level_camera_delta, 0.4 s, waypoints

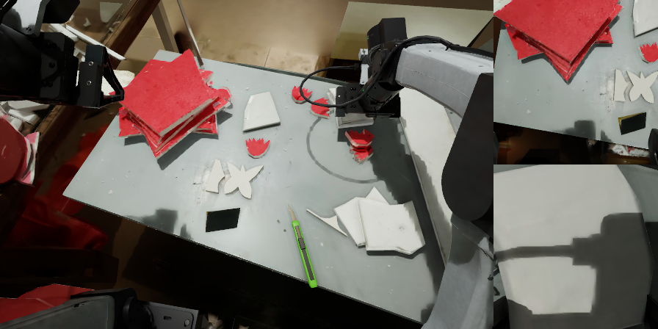R 236 530 430, 4 93 36, 100 0 -10, 87. L -237 249 259, 7 89 46, 99 0 -14, 98. Camera 566, -6 87 48, 100 7 0

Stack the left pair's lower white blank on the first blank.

R500507498500500500496 L500500500
